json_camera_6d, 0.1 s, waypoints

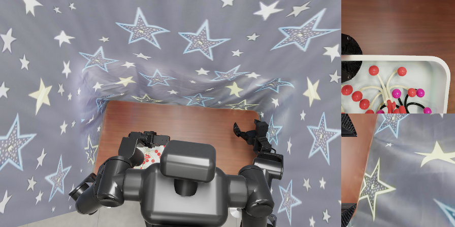R 409 43 1245, -14 -58 80, 99 -16 6, 105. L -64 157 1263, 34 19 92, -11 98 -16, 6. Camera 1396, 1 -31 -95
{"right": {"position": [0.409, 0.043, 1.245], "rotation": [-0.095, -0.797, -0.596, 0.985, -0.162, 0.059], "gripper": 0.105}, "left": {"position": [-0.064, 0.157, 1.263], "rotation": [0.933, 0.046, -0.358, -0.110, 0.981, -0.160], "gripper": 0.006}}

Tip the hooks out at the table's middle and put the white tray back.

{"right": {"position": [0.409, 0.043, 1.245], "rotation": [-0.095, -0.797, -0.596, 0.985, -0.162, 0.059], "gripper": 0.105}, "left": {"position": [-0.003, 0.142, 1.247], "rotation": [0.923, 0.104, -0.370, -0.128, 0.991, -0.040], "gripper": 0.000}}
